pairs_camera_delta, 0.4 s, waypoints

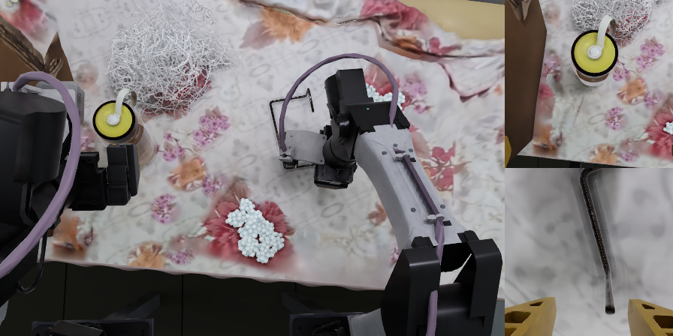R 139 -6 822, -8 22 97, 13 -96 23, 42. L -209 -13 528, -6 -31 95, 100 -1 6, 94. Camera 851, 7 -19 -98

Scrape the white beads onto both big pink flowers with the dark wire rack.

R: position x=+4 y=-24 z=-71 rotation rx=+1.9 ry=-0.2 rz=+0.2 grip=+1 | L: position x=+0 y=+0 z=+0
